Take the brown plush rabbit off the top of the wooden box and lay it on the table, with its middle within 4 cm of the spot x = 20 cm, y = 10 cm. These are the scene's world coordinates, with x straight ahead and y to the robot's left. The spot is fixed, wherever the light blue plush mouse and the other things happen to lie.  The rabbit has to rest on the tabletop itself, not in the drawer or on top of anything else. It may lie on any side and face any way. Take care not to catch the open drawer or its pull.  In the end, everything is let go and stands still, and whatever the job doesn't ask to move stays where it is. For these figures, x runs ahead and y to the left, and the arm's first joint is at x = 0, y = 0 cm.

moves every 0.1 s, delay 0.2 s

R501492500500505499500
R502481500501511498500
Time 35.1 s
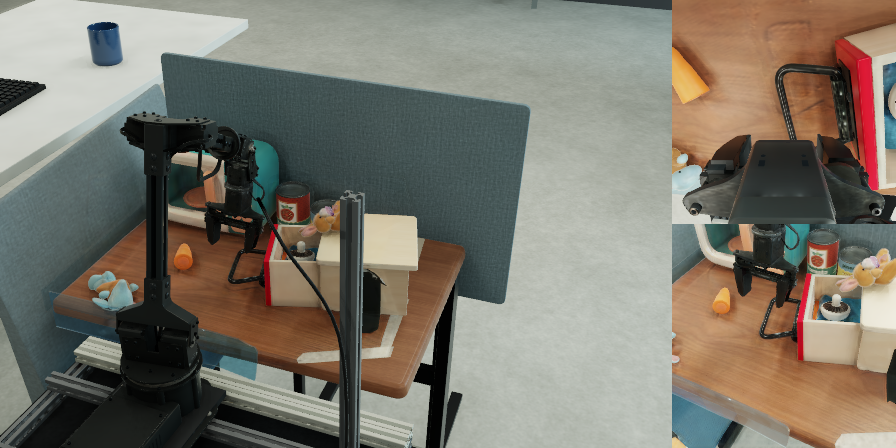C531 R458673519488599489406492533056

R513467502502520496500
R524455501502527495500
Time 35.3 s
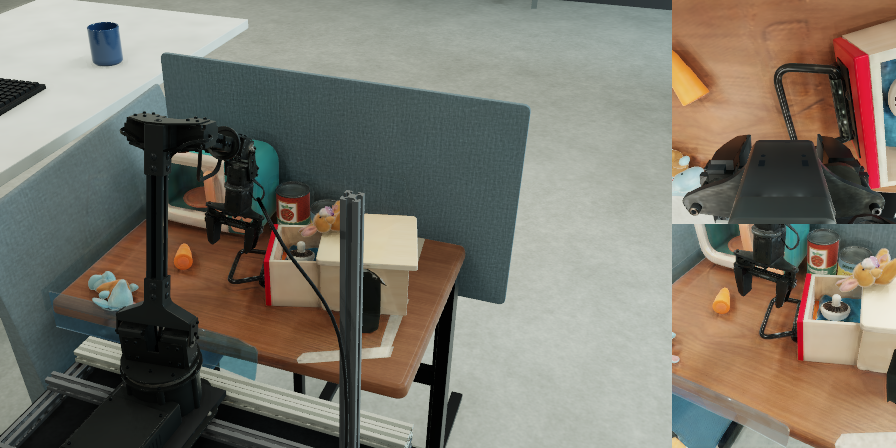C531 R458672519488599489409493540056

R540454503504532493500
R552459503503536492500
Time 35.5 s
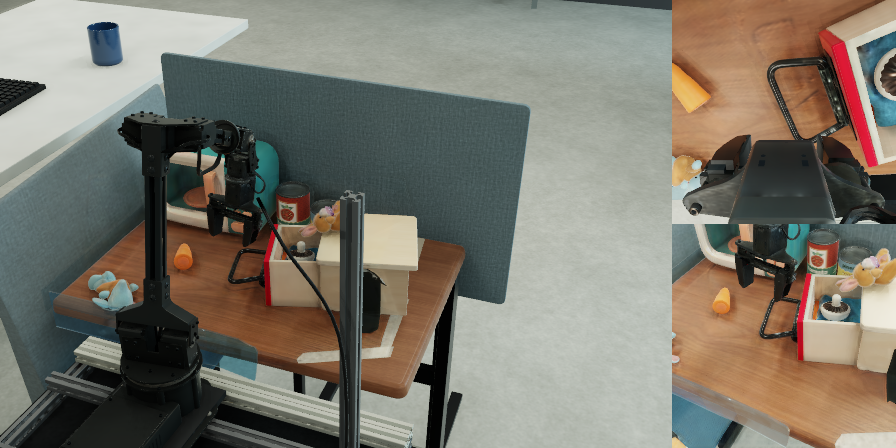C531 R461665520490599491417496556056

R559470502502535493500
R561480501502533493500
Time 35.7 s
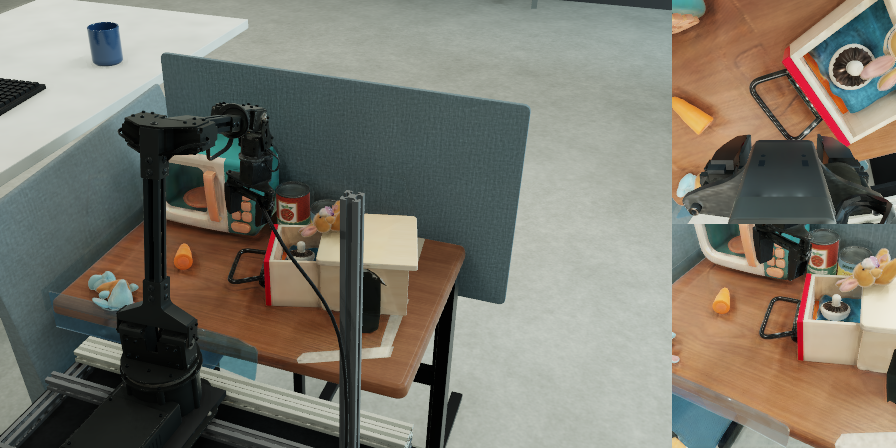C531 R471656522494600496434499575056

R552491499501526495500
R543501498500519498500
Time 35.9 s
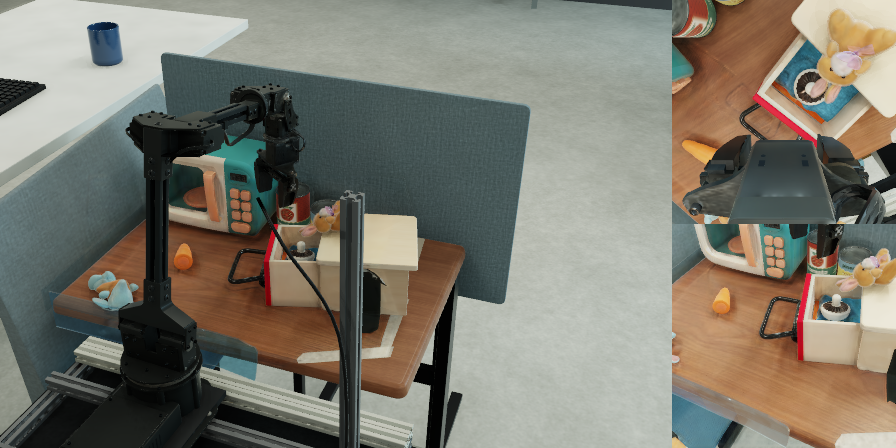C531 R482651523500600501452499588056

R528505498499511499500
R518505497499504500500
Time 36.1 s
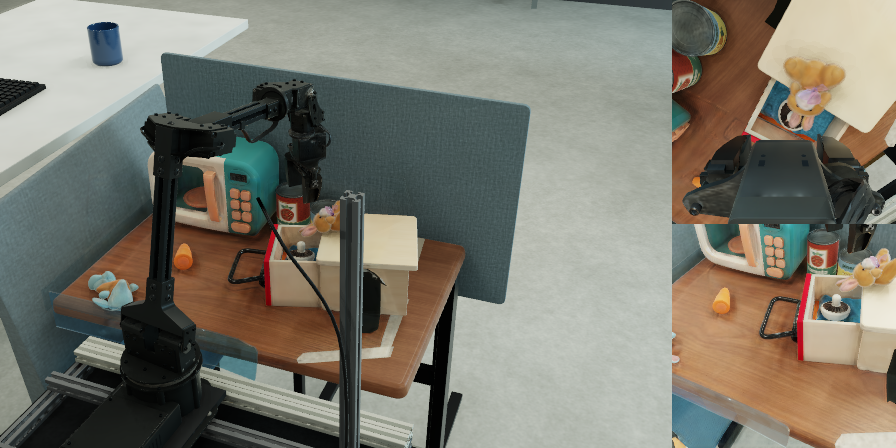C531 R491651524502600501464499593056

R509501497
R505497497
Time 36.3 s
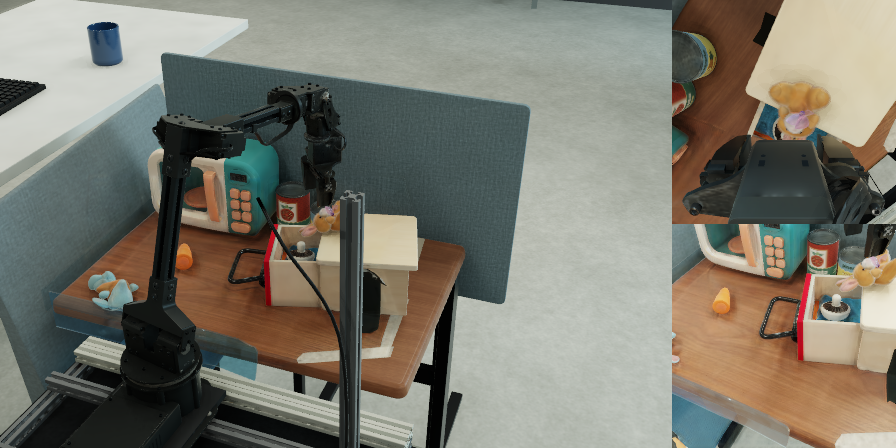C531 R494653523502600500467501594056

R502495498
R502495498
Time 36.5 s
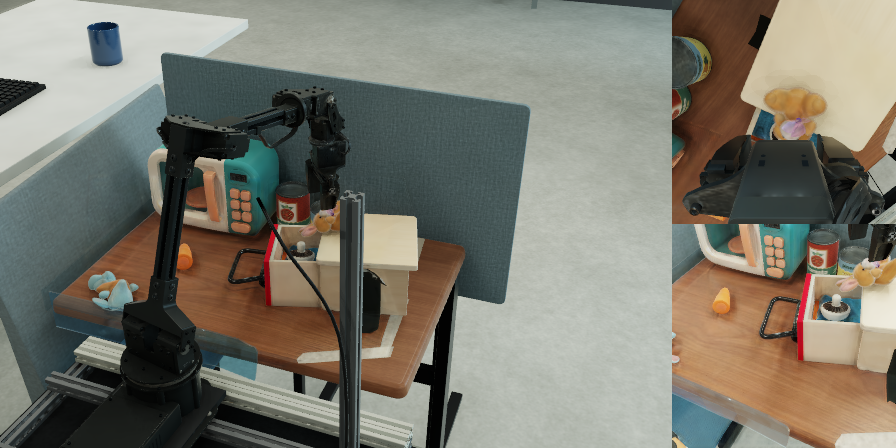C531 R495654523501600499468501595056

R502496498
R502497499
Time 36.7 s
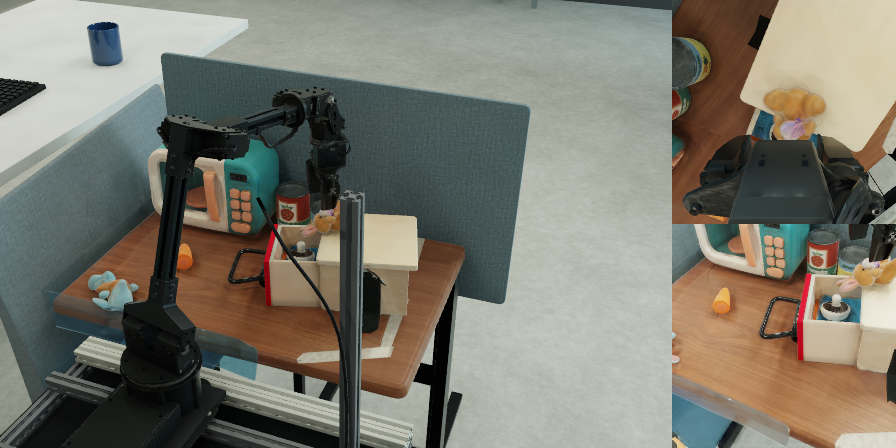C531 R495654523501600500468501595056

R500497499
hold
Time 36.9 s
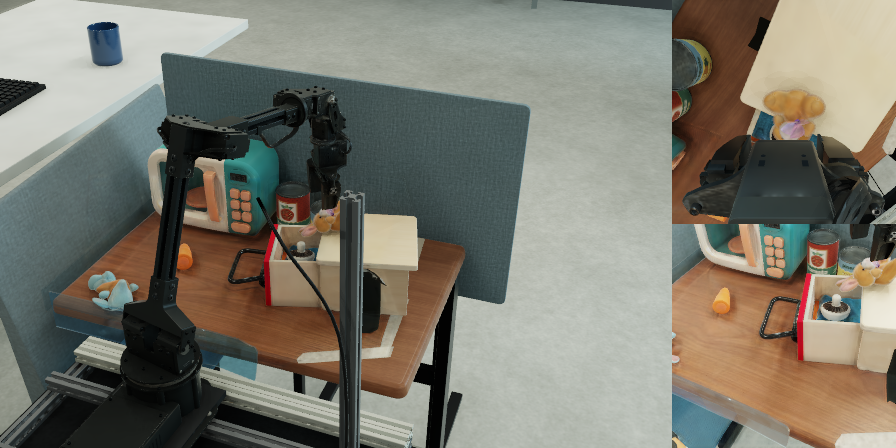C531 R495653523502600500468500595056

hold
R500506499
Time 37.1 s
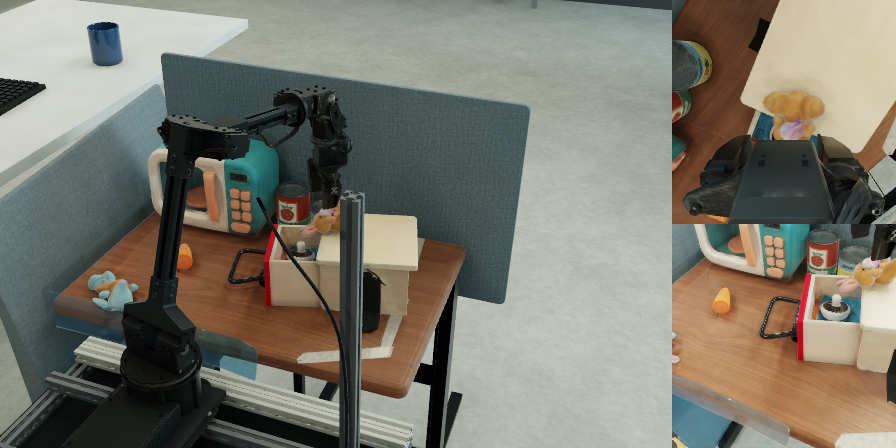C531 R495653523502600500468501595056

R499512499
R498521499
R498527498
R499523499
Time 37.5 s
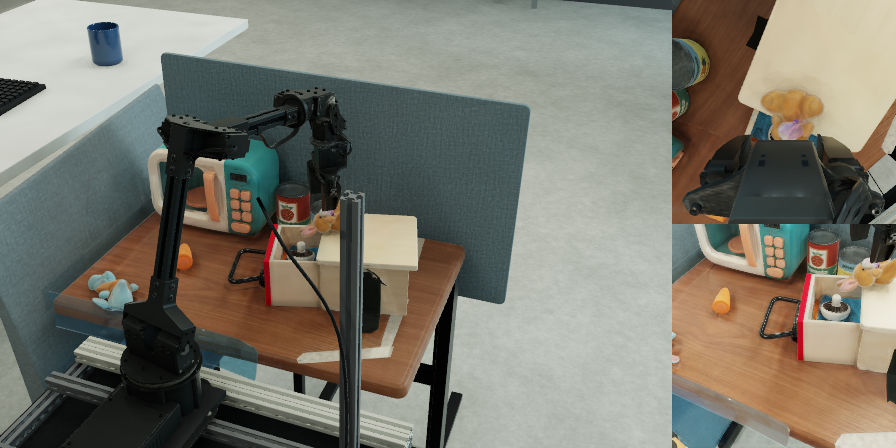C531 R495656523501600500468501595056

R499520499
R499514500
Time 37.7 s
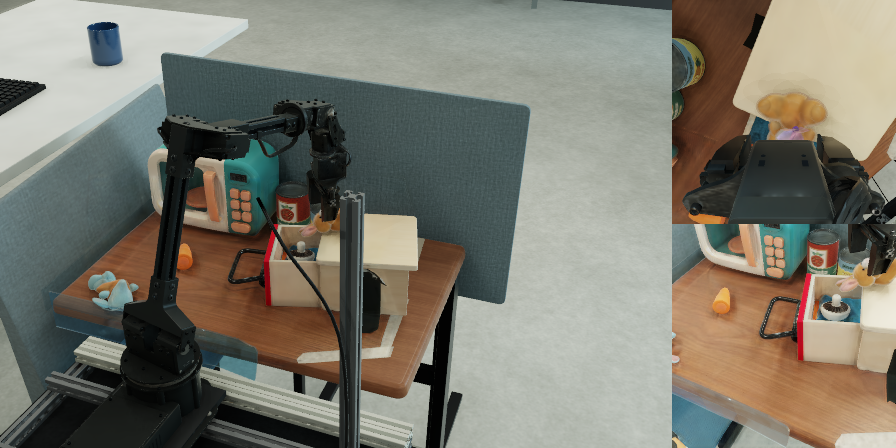C531 R495661522502600500468501595056

R500510500
R500506501
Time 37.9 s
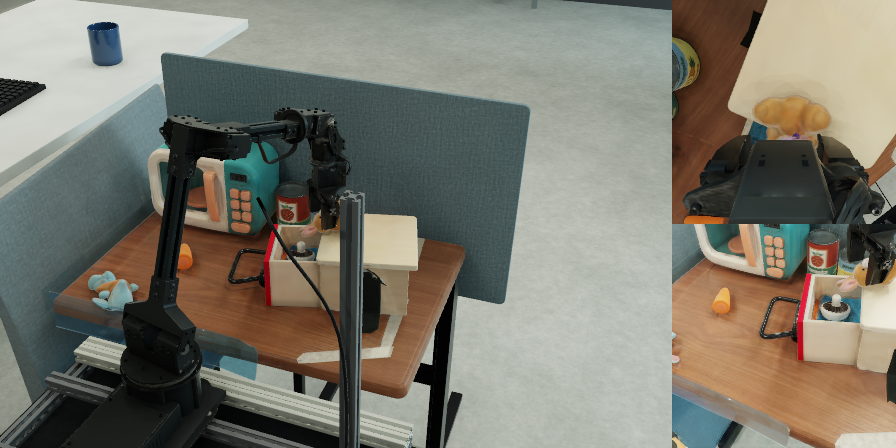C531 R495663522501600500468501595056

R500504501
R500504500
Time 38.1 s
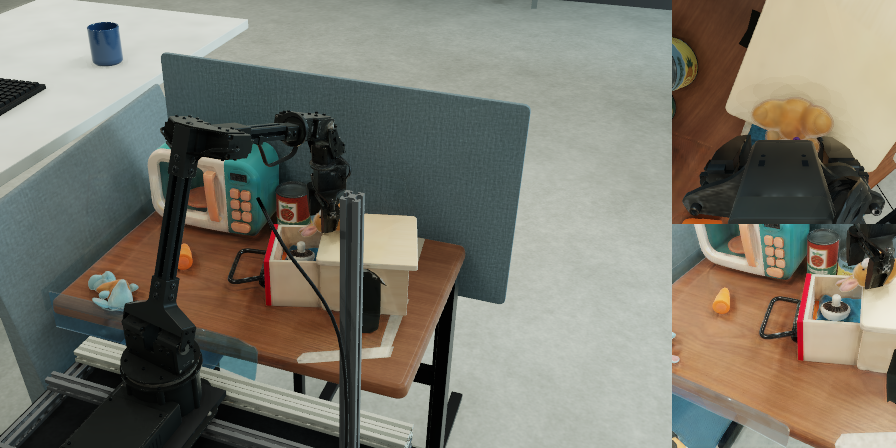C531 R495664522501600500468501595056

R500503500
R500503500
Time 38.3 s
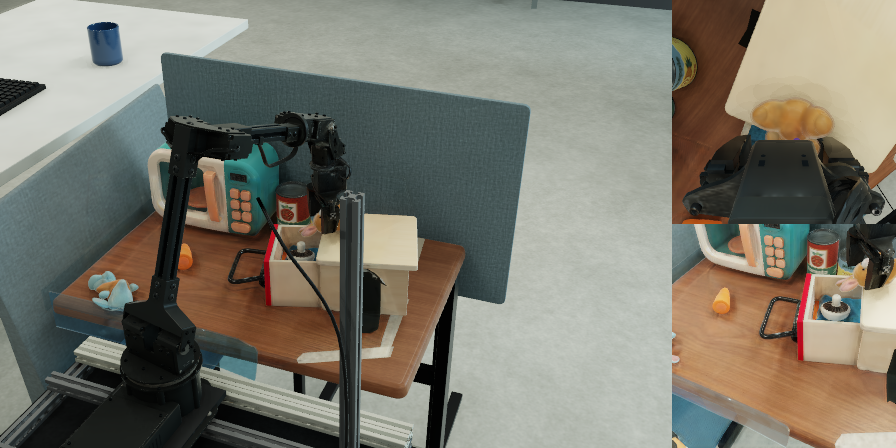C531 R495664522501600499468501595056

R500502501
hold
hold
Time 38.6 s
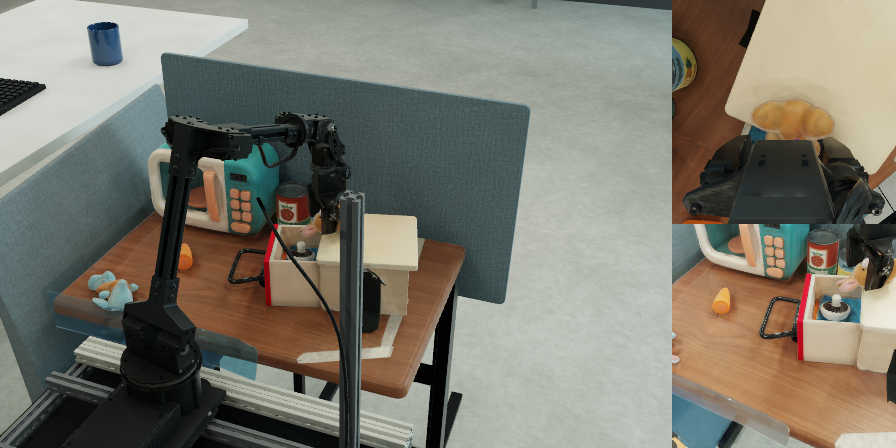C531 R495664522502600500468501595056

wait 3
R500501500500500499460
R500500500500500499460
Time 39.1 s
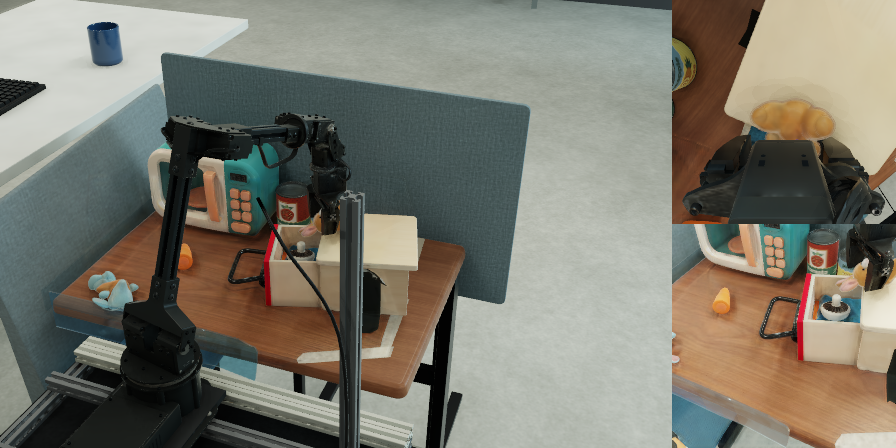C531 R495665522502600500468501595056

R500500500500500500460
R500500500500500500466
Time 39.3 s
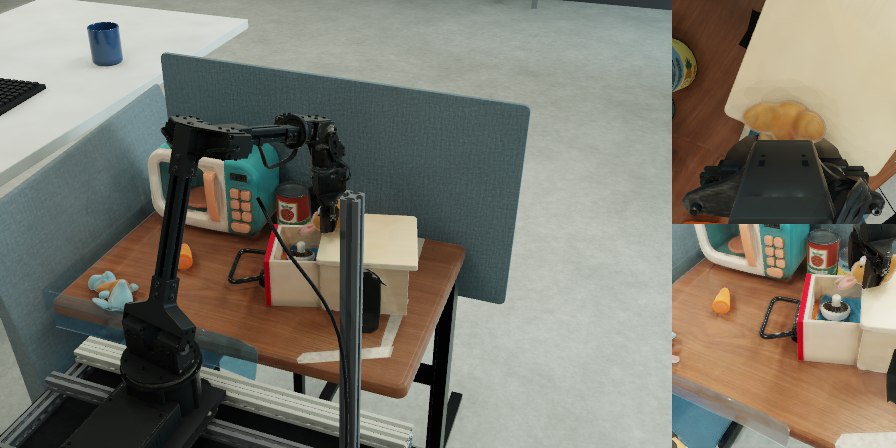C531 R495665522502600500468501595036

R499500500500500500467
R500500500500500500467
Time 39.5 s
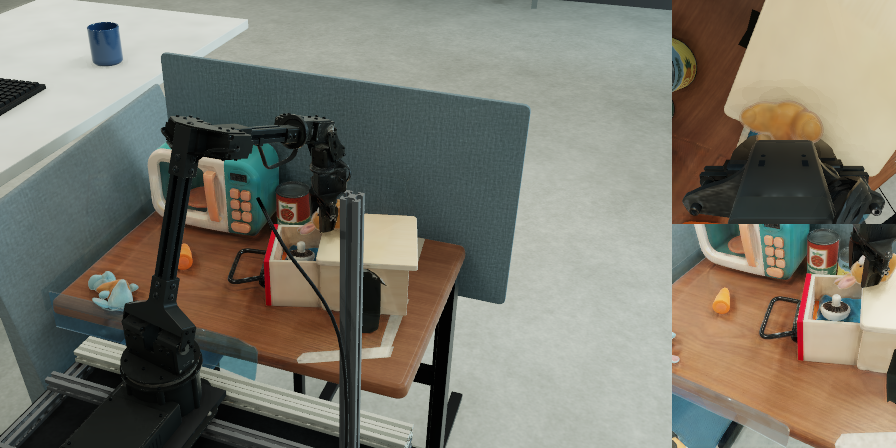C531 R495665522502600500468501595034

R500499500500500500468
R500494500
R500490500
R500480501
R500473500
R501475501
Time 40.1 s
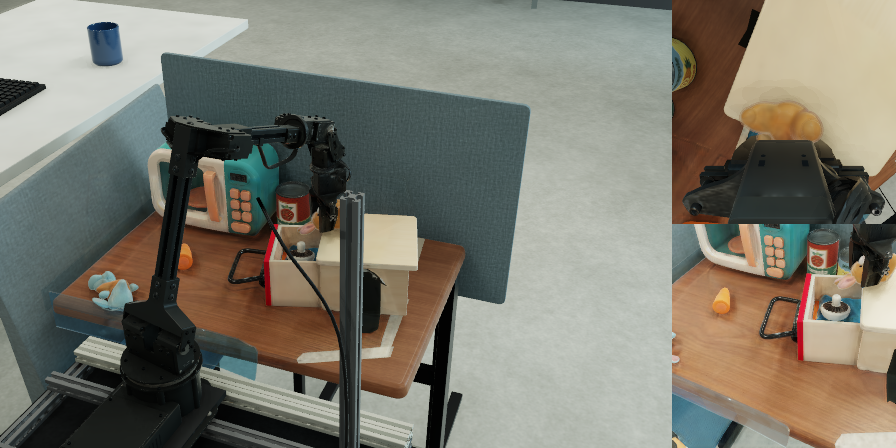C531 R495664522501600498468502595033

R500481500
R500489500
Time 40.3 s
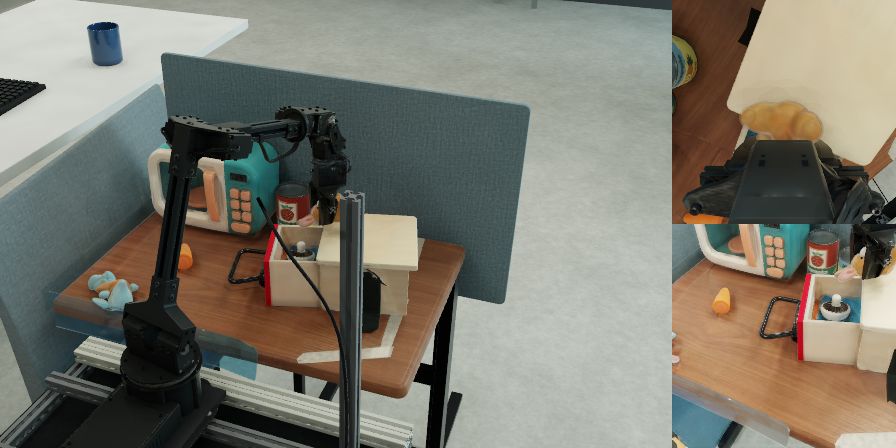C531 R495660522501600498468502595033

R500495500
R500497499
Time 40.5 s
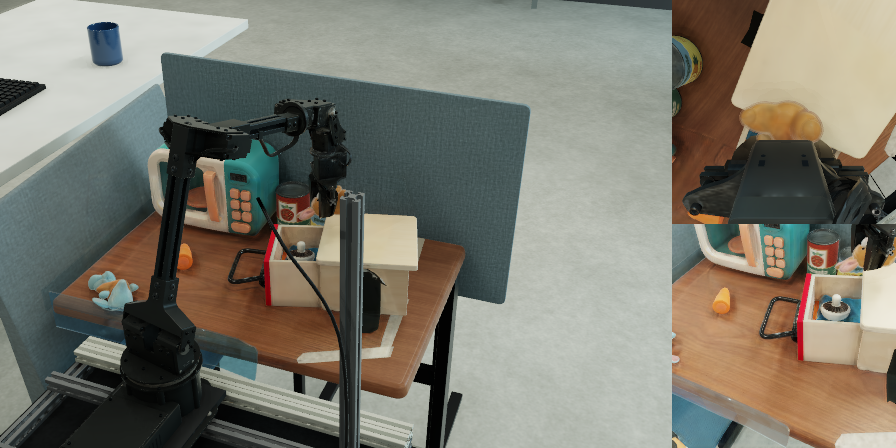C531 R495658522501600499468502595033

R500497500
R500496500
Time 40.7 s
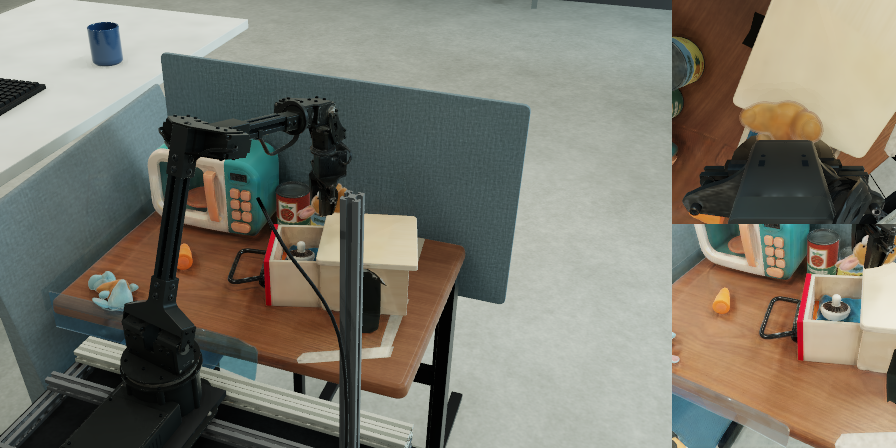C531 R495658522501600499468502595033

R500497500
R500497499
hold
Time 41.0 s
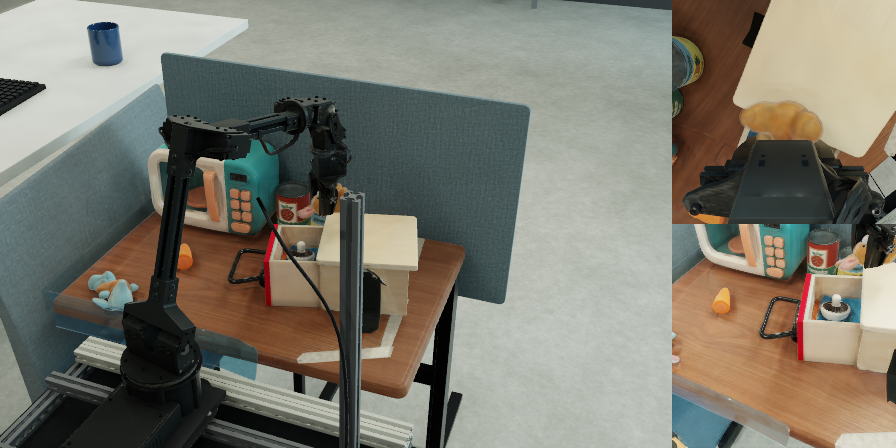C531 R495657522501600499468502595033

hold
hold
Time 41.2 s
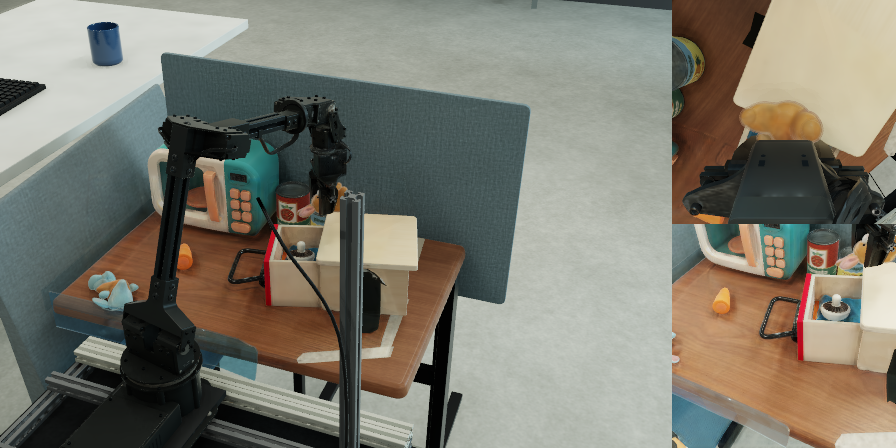C531 R495657522501600499468501595033

hold
R492500497500498499490
R483498494500496499490
R465498487500492500490
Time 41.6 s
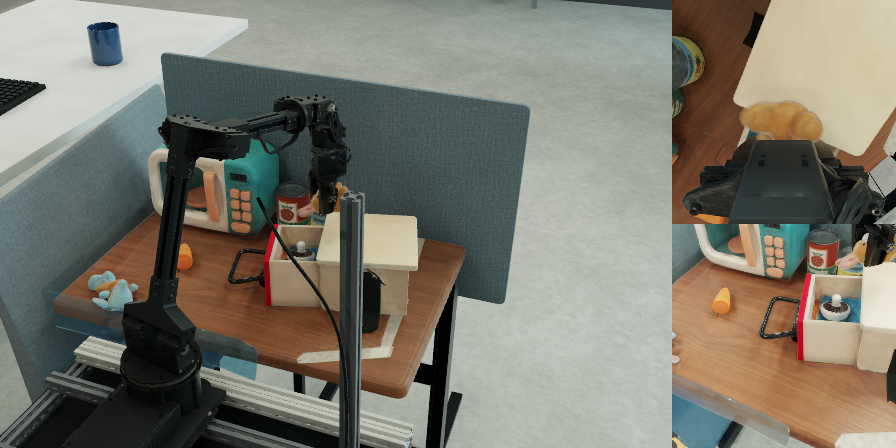C531 R495656522501600499468501595033

R449501482500488500490
R439503480501483499490
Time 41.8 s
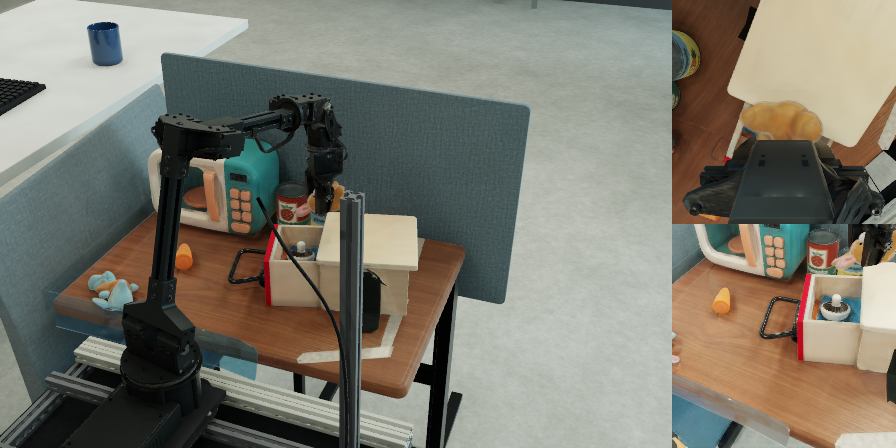C531 R490656518500600497466503594033

R435506479502481499490
R435513478501480500490
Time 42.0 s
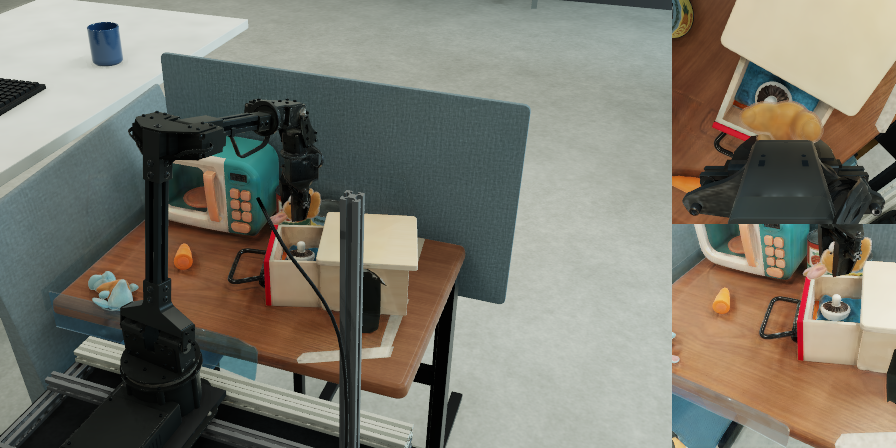C531 R478657513501600497457503590033

R437519478501480500490
R443528481501480500490
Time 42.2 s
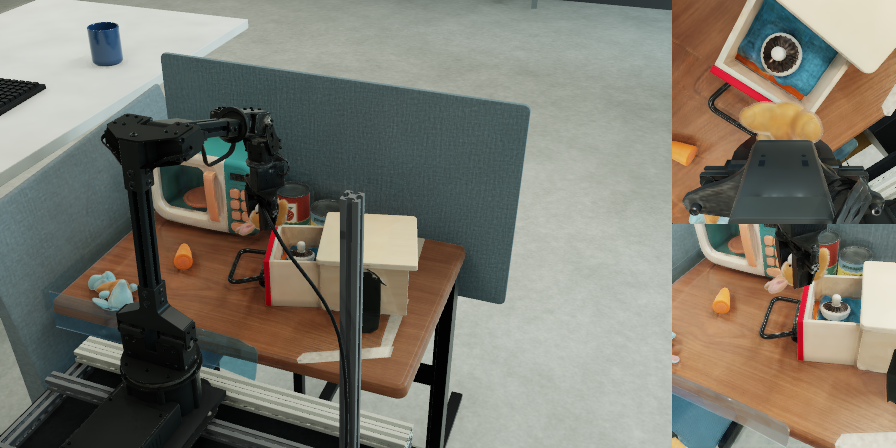C531 R465659509501600497445503584033

R447534483501481500490
R458539485500484500490
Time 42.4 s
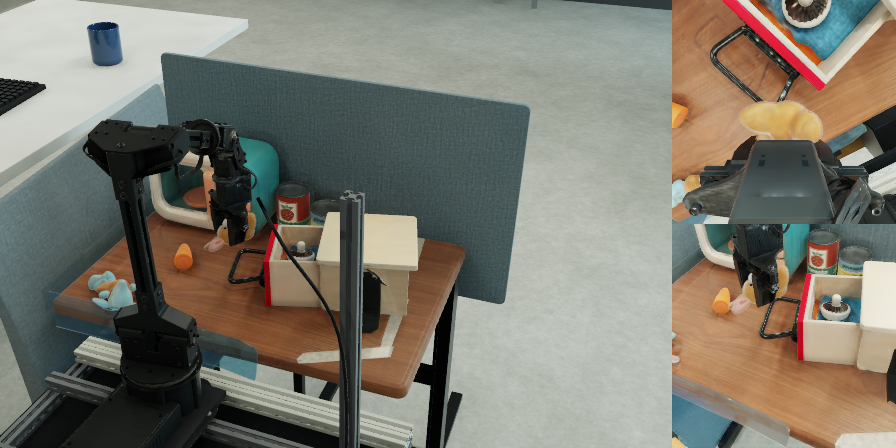C531 R454664505502600498434503575033

R467541487500486500490
R478539490499491500490
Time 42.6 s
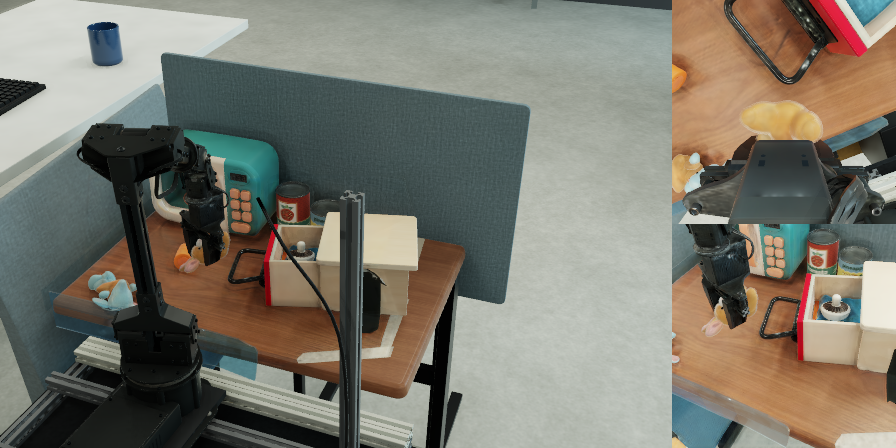C531 R446671502502600500426502568033

R485538492498494500490
R490532495498497500490
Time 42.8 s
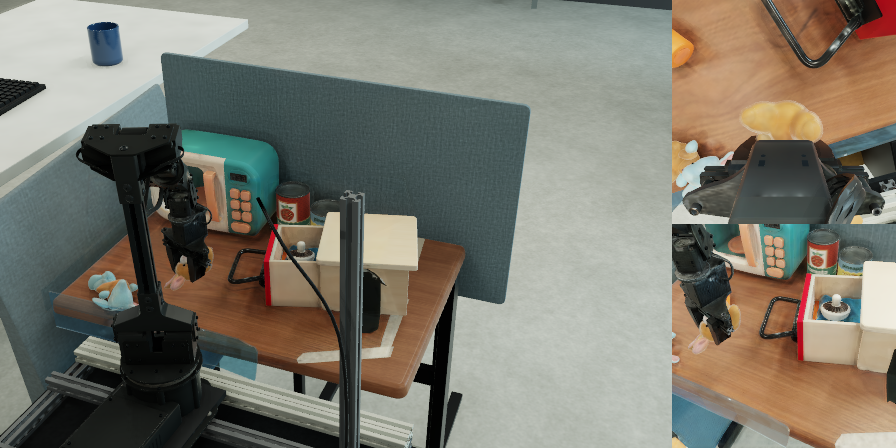C531 R442678501502600502422500563033

R494527494
R496519496
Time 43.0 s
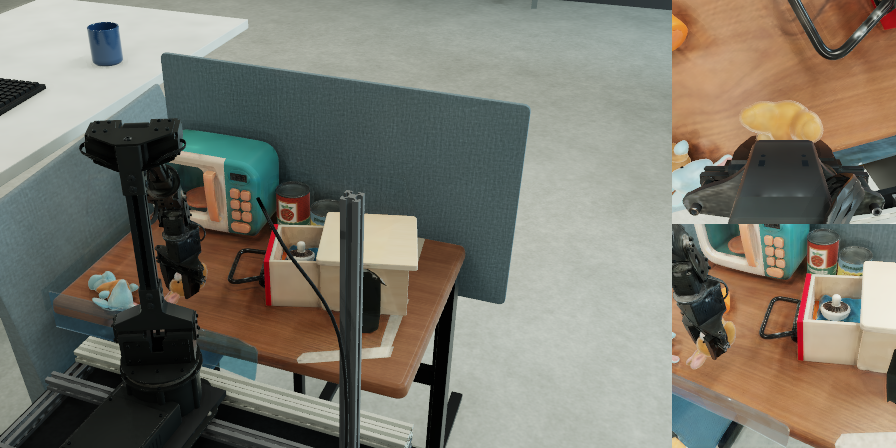C531 R440684500502600502421501561033

R498514497
R498508498
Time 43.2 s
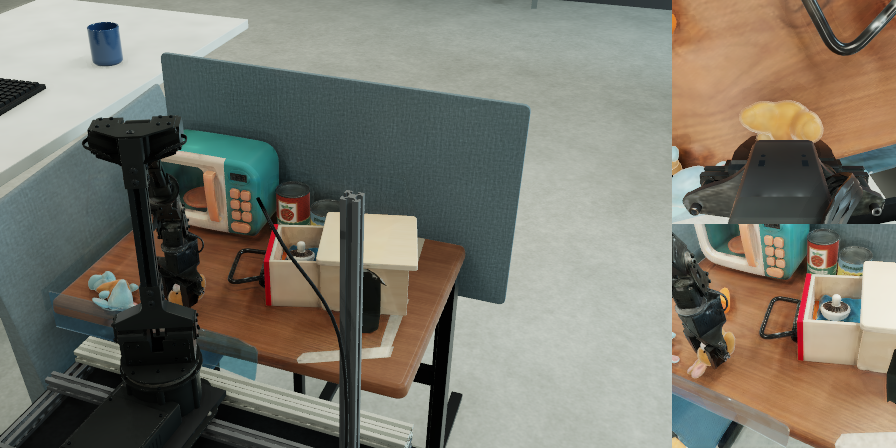C531 R439688500502600501421501561033

R498505497
R498503498
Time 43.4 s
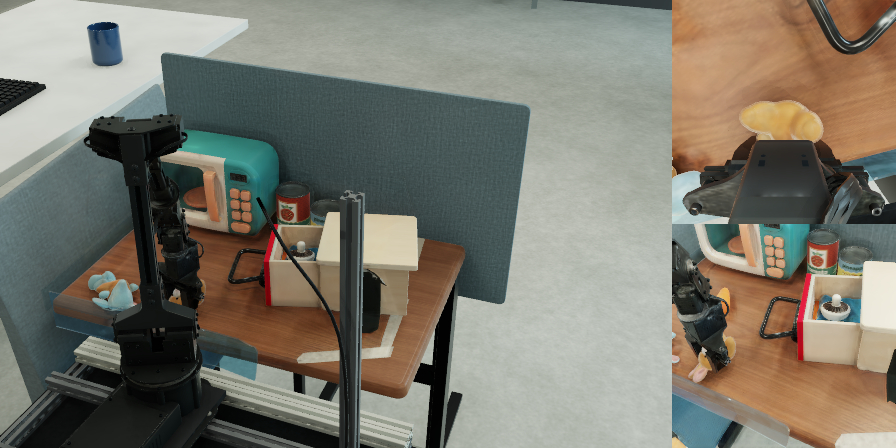C531 R439689500502600501421501561033

R498503498
R499503499
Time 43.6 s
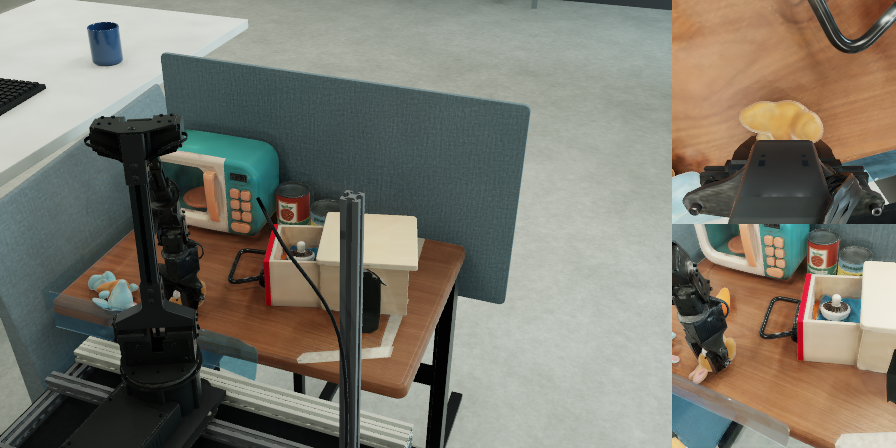C531 R439689500502600501421501561033

R499502498
R499501498
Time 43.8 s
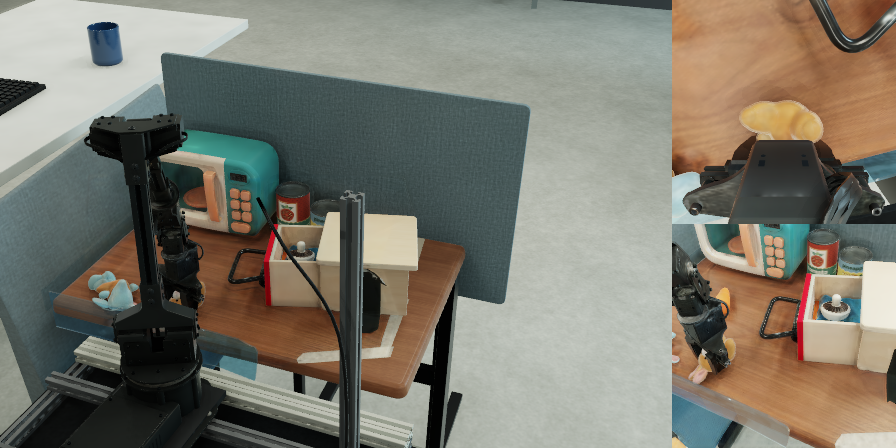C531 R439690500502600501421501561033

hold
hold
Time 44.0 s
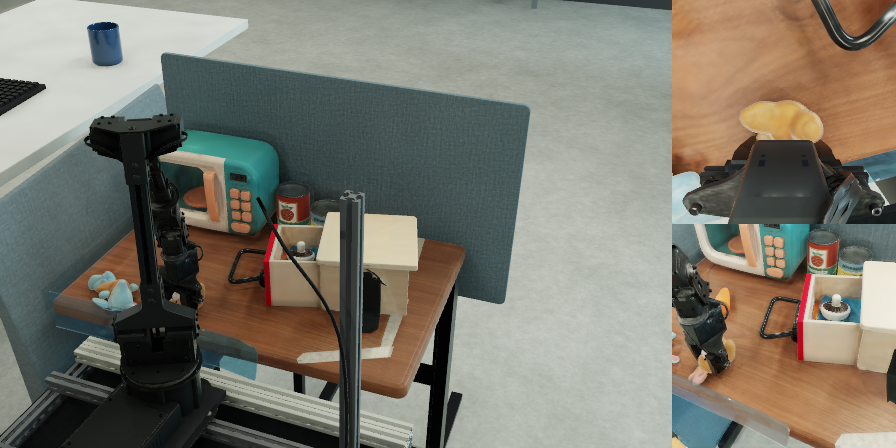C531 R439690499502600500421501561033

hold
R500500500500500500524
R500500500500500500524
R500500500500500500519
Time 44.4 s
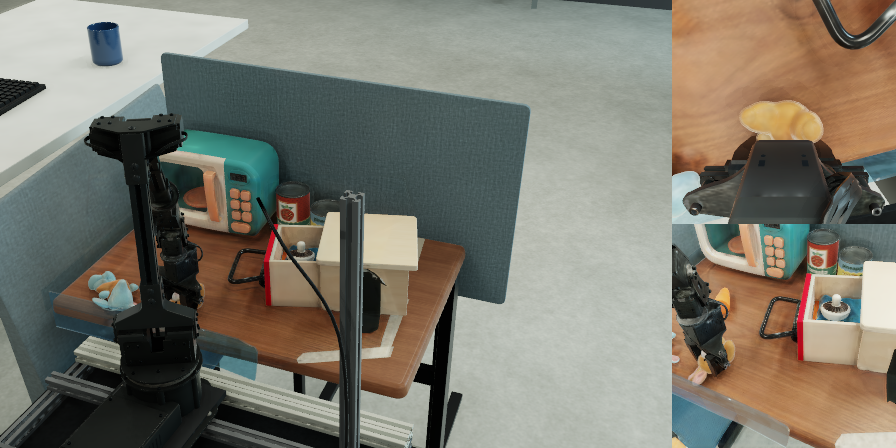C531 R439690499502600501421501561037

hold
hold
